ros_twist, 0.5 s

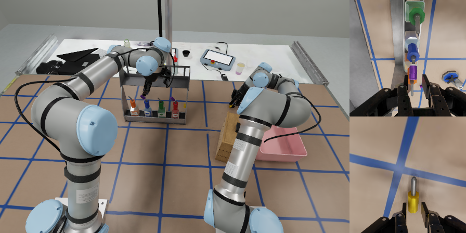R 754 -435 24, -14 42 -90, -96 -29 1, 28. L 627 120 237, 0 35 -94, -100 -1 0, 28. Camera -110 -63 949, 63 1 -78, 4 -100 1

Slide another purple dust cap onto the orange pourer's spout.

right_twist: {linear: {x: -0.002, y: 0.013, z: 0.009}, angular: {x: -0.58, y: -0.17, z: -0.01}}
right_gripper: {position: 0.028}
left_twist: {linear: {x: 0.000, y: 0.000, z: 0.000}, angular: {x: 0.00, y: 0.00, z: 0.00}}
left_gripper: {position: 0.028}
